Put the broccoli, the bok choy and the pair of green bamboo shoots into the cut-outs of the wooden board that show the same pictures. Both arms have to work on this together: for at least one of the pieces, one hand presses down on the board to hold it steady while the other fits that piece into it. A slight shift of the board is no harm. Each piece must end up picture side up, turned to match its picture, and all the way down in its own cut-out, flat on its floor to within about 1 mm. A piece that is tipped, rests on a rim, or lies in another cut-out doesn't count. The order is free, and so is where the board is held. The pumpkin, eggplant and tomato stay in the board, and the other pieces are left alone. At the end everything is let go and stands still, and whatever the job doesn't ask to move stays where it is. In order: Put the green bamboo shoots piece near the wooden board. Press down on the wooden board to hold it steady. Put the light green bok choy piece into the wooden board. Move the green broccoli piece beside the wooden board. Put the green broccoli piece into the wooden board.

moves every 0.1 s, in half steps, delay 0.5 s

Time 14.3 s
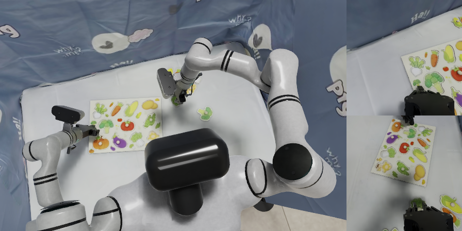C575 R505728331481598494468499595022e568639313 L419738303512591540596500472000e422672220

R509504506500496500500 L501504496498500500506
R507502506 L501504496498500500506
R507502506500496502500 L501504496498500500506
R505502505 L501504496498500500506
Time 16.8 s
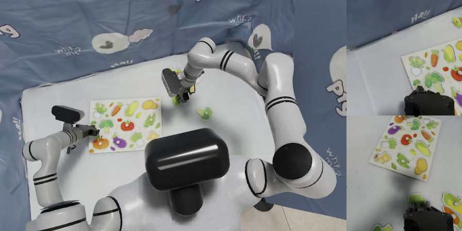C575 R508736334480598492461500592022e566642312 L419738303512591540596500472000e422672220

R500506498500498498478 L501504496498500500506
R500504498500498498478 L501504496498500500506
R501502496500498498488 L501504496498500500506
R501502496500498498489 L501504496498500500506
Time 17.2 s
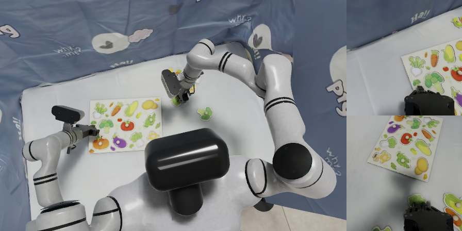C575 R508737334480598492461500592022e566643311 L419738303512591540596500472000e422672220

R500502498500500500489 L501504496498500500506
L501504496498500500506
L501504496498500500506
L501504496498500500506
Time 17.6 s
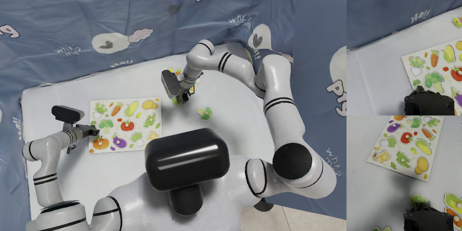C575 R508738334481598492461500592012e565643311 L419738303512591540596500472000e422672220

L501504496498500500506
L501504496498500500506
L501504496498500500506
L501504496498500500506
L501504496498500500506
R501482496 L501504496498500500506
R501464496 L501504496498500500506
R488456489500512498490 L501504496498500500506
R475456477500522498490 L501504496498500500506
R464472464500526500490 L501504496498500500506
R464488462502532500490 L501504496498500500506
R460496457502534500490 L501504496498500500506
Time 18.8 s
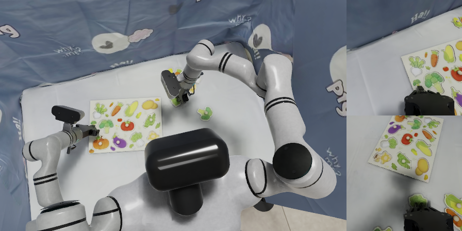C575 R508736333481598492461500592012e566643311 L419738303512591540596500472000e422672220

R457500452500532500490 L501504496498500500506
R454502453500532498490 L501504496498500500506
R455500451502532499490 L501504496498500500506
R455500451502532500490e458526485 L501504496498500500506
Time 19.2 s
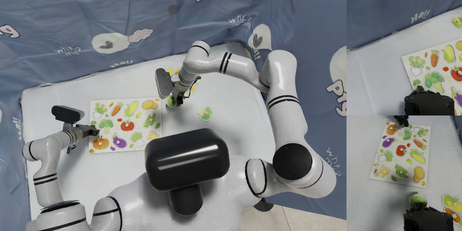C575 R502729328480598495480501598012e567640312 L419738303512591540596500472000e422672220

R455500451500532500490e453528482 L501504496498500500506
R453500449500534500490 L501504496498500500506
R451500448502532500490 L501504496498500500506
R453500449502532500490 L501504496498500500506
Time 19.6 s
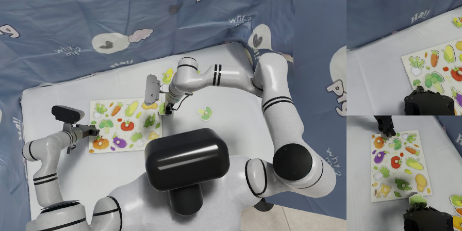C575 R492728317480598502512500599012e561643311 L419738303512591540596500472000e422672220

R456500447500532500490 L501504496498500500506
R455500449500532498490 L501504496498500500506
R455500451500534498490e428492473 L501504496498500500506
R457502450500532500490e432484474 L501504496498500500506
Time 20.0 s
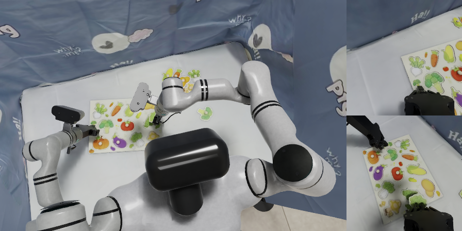C575 R485728310481598507537500593012e553647308 L419738303512591540596500472000e422672220

R462504457502526500490 L501504496498500500506
R473504468502516500490 L501504496498500500506
R481510477500512498490 L501504496498500500506
R486514484500512498490e470478490 L501504496498500500506
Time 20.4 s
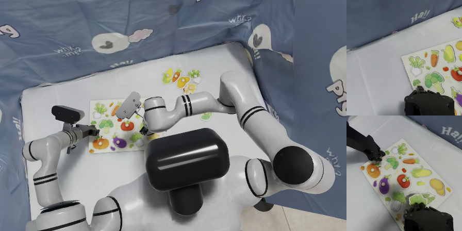C575 R476729300484598512561500580012e541650302 L419738303512591540596500472000e422672220

R486514482500508500490e472472495 L501504496498500500506
R488508491502506500490 L501504496498500500506
R494510499 L501504496498500500506
R497512495 L501504496498500500506
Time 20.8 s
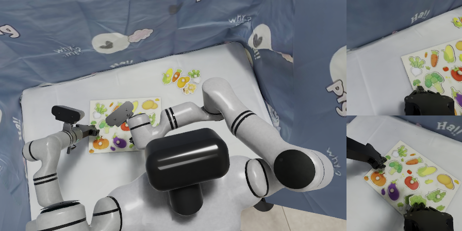C575 R469730293486598515574500567012e530648298 L419738303512591540596500472000e422672220

R499512498e488478505 L501504496498500500506
R498512500e486472507 L501504496498500500506
R497508503 L501504496498500500506
R499508504 L501504496498500500506
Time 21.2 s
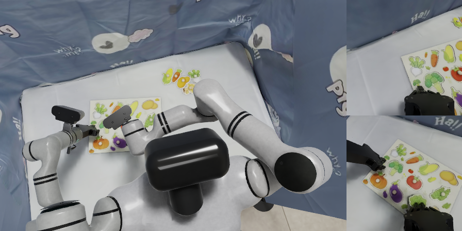C575 R467732290487598517579500562012e526645296 L419738303512591540596500472000e422672220

R500504500 L501504496498500500506
Re494490500 L501504496498500500506
Re494488500 L501504496498500500506
R497498503 L501504496498500500506
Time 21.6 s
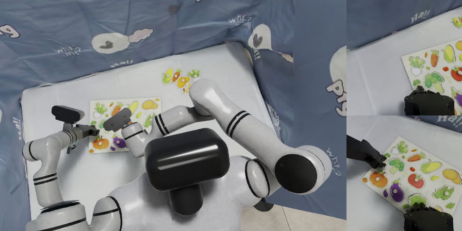C575 R467735290487598517579500562012e524642296 L419738303512591540596500472000e422672220

L501504496498500500506
L501504496498500500506
L501504496498500500506
L501504496498500500506
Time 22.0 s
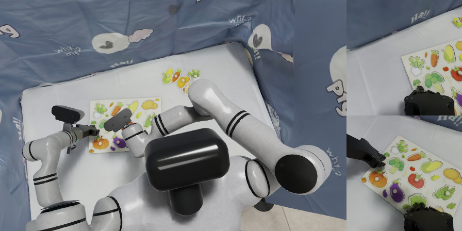C575 R467736289487598516579500562012e524642296 L419738303512591540596500472000e422672220

R500502500 L501504496498500500506
R500504500 L501504496498500500506
R502504500 L501504496498500500506
R500504498e493482504 L501504496498500500506
R500504498e491476504 L501504496498500500506
R498502501 L501504496498500500506
L501504496498500500506
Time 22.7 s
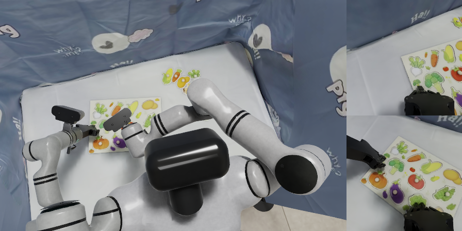C575 R466736290487598517579500562012e523641296 L419738303512591540596500472000e422672220

R500504500 L501504496498500500506
L501504496498500500506
Re496488501 L501504496498500500506
Re496488501 L501504496498500500506
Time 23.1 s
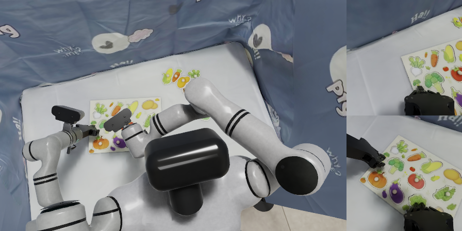C575 R467736290488598517579499562012e522639296 L419738303512591540596500472000e422672220

L501504496498500500506
L501504496498500500506
L501504496498500500506
L501504496498500500506
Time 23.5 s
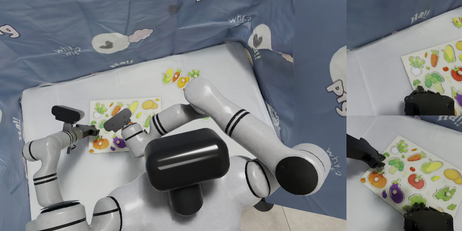C575 R466737290487598517579500562012e522638296 L419738303512591540596500472000e422672220

L501504496498500500506
R500500500500500500514 L501504496498500500506
R500500500 L501504496498500500506
R500500502500500500508 L501504496498500500506
L501504496498500500506
R504482501e494470507 L501504496498500500506
R508464502e497456514 L501504496498500500506
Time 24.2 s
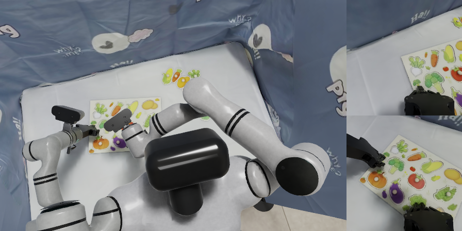C575 R466737290487598517579500562013e521637296 L419738303512591540596500472000e422672220

R525458515498496500500 L501504496498500500506
R552466524497494497500 L501504496498500500506
R551476528497498495500 L501504496498500500506
R551488526495498495500 L501504496498500500506
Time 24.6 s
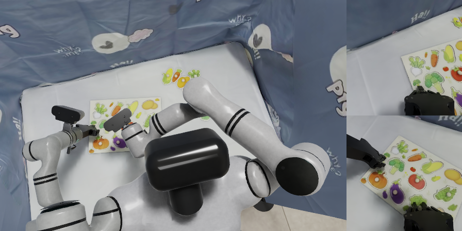C575 R467736290487598517579500562021e522636297 L419738303512591540596500472000e422672220

R562496524493494494500 L501504496498500500506
R571498529493494494500 L501504496498500500506
R543496519 L501504496498500500506
R541498519497498497500 L501504496498500500506
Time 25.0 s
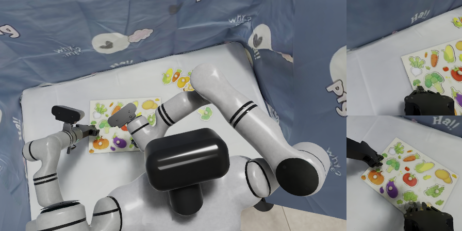C575 R473729292488598515577500564021e526629303 L419738303512591540596500472000e422672220

R557500521495494497500 L501504496498500500506
R571500529493496494500e572512525 L501504496498500500506
R543500519e548516512 L501504496498500500506
R545502518497498497500 L501504496498500500505
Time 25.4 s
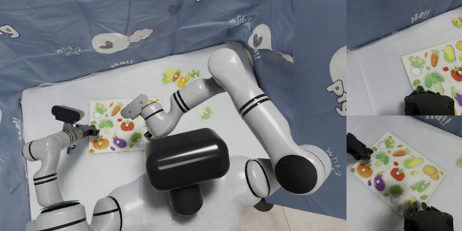C575 R485728297492599510574499567021e536627310 L419738303512591540596500472000e422672220

R557500521495494497500 L501504496498500500505
R571500529494496492500 L501504496498500500506
R543500517497498495500 L501504496498500500506
R544500515497498497500e543508503 L501504496498500500506
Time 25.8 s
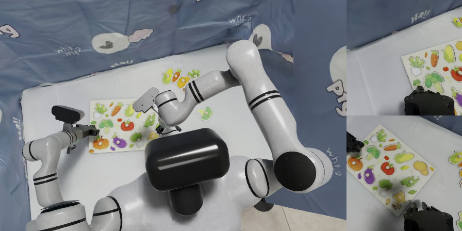C575 R497728301495600506572499569021e547626314 L419738303512591540596500472000e422672220

R557500519495494497500e557510502 L501504496498500500506
R573502531496496493500 L501504496498500500506
R545500518497498495500 L501504496498500500506
R545500518495498495500 L501504496498500500506
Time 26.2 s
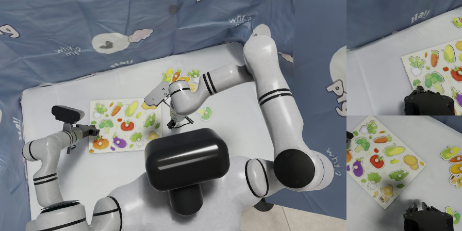C575 R506728305498600503569499573021e556626316 L419738303512591540596500472000e422672220

R557500519493494494500 L501504496498500500506
R564500525495498495500 L501504496498500500506
R542500515 L501504496498500500506
R531502514499500498500e524508496 L501504496498500500506
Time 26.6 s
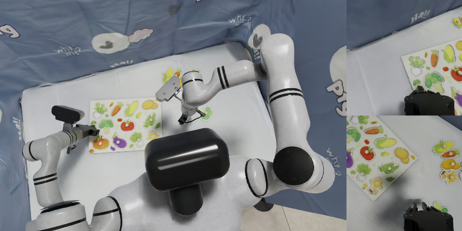C575 R517728309501600500566500575021e565626316 L419738303512591540596500472000e422672220

R530504512497496497500e522510495 L501504496498500500506
R534504513 L501504496498500500506
R527502509499500498500 L501504496498500500506
R521502507 L501504496498500500506
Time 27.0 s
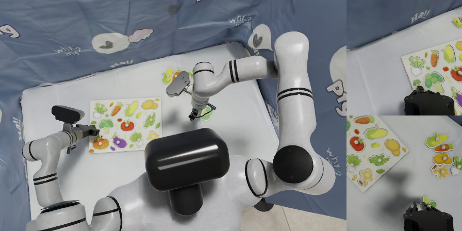C575 R527728312504600497563500578021e572625316 L419738303512591540596500472000e422672220

R512502503 L501504496498500500506
R510502502499498498500 L501504496498500500506
R509504504 L501504496498500500506
R512506503 L501504496498500500506
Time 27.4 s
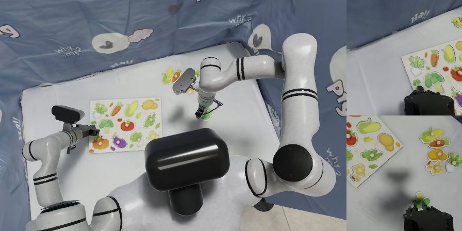C575 R534729315506600495561500579021e576625315 L419738303512591540596500472000e422672220

R512506501 L501504496498500500506
R512506503 L501504496498500500506
R509504504499498498500 L501504496498500500506
R505502503 L501504496498500500506
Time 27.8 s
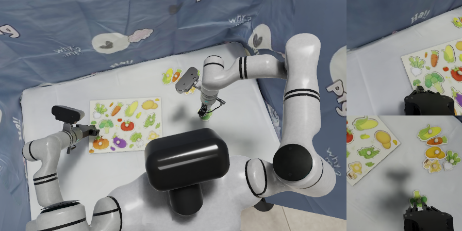C575 R536729316507600495561500579021e578625315 L419738303512591540596500472000e422672220

L501504496498500500506
L501504496498500500506
L501504496498500500506
L501504496498500500506
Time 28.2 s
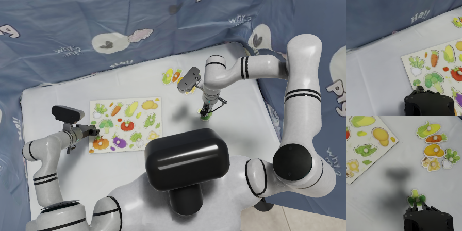C575 R538730317508600494560500580021e578626315 L419738303512591540596500472000e422672220

L501504496498500500506
L501504496498500500506
L501504496498500500506
R500514500 L501504496498500500506
R498524500 L501504496498500500506
R499524498 L501504496498500500506
R497520497 L501504496498500500506
R498516500 L501504496498500500506
R498514500 L501504496498500500506
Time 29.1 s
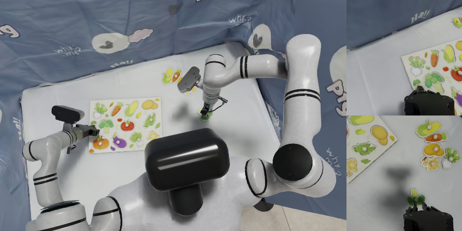C575 R538730317509599494560500580021e578626315 L419738303512591540596500472000e422672220

R500514500e505520495 L501504496498500500506
R500510498e508518494 L501504496498500500506
R500510498 L501504496498500500506
R500510500 L501504496498500500506
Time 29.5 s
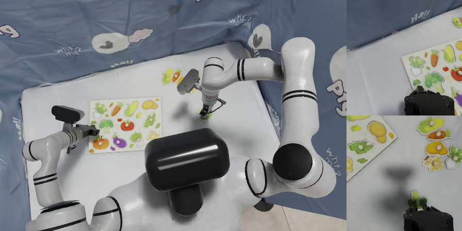C575 R538734317509599494560500580021e577629314 L419738303512591540596500472000e422672220

R500508500 L501504496498500500506
R500506498 L501504496498500500506
R500504500500502500478 L501504496498500500506
R500504500500502500478 L501504496498500500506
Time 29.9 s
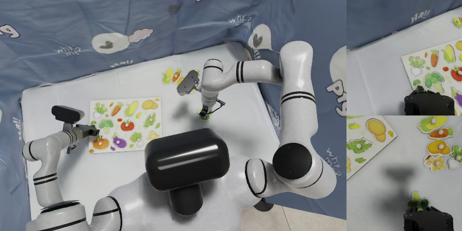C575 R538737317509599494560500580021e577632314 L419738303512591540596500472000e422672220

R500504500500500502488 L501504496498500500506
R500502498500500502488 L501504496498500500506
R500502498500502500488 L501504496498500500506
L501504496498500500506
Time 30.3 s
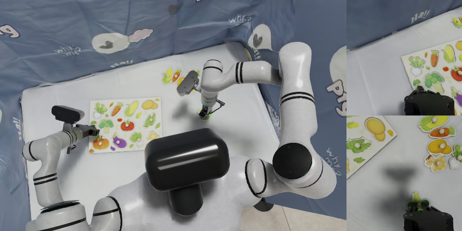C575 R538738317509599494560500580012e577632314 L419738303512591540596500472000e422672220

L501504496498500500506
L501504496498500500506
L501504496498500500506
L501504496498500500506
